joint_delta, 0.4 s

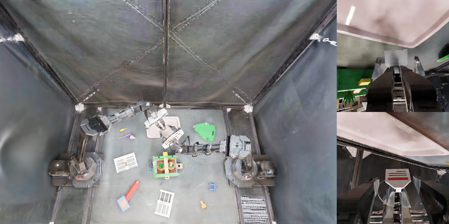R joints -11 22 24 -100 40 -62, 235 1 79, 74 46 -49, -60 78 -18, 53. L joints 42 30 -8 -36 63 -69, 236 7 94, -32 -45 -83, 60 -78 19, 7. Camera -208 8 1243, 44 -2 -90, 0 -100 3

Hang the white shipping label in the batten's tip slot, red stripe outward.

R499509499499498502501 L500500500500500500493
